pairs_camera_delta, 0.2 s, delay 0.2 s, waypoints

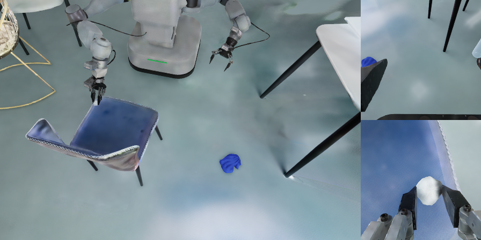R -457 -97 1290, -25 84 47, -90 -39 21, 31. L 222 -321 1460, -49 86 12, -83 -50 24, 101. Camera 1610, 6 -51 -86

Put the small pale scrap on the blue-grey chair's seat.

R: position x=+25 y=+42 z=+38 rotation rx=-0.1 ry=-0.5 rz=+0.5 grip=-31
